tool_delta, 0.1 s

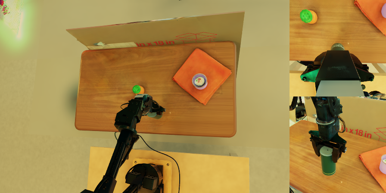R -220 771 80, -1 100 0, 100 1 -2, 39. Camera 879, -30 94 16, 95 30 0

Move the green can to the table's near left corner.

R498431495500501477461
